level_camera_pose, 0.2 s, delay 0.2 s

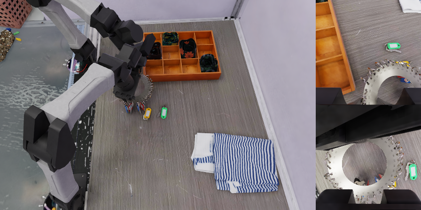R -116 724 385, 9 96 28, 95 0 -32, 11. L -88 733 518, 51 82 -26, -28 -12 -95, 27. Camera 832, 0 89 45, 100 0 0
R471681346509596528595500468011 L478683380551582474472488405027

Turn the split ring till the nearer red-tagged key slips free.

R470683344507597522595500470012 L478683380551582474472488405000
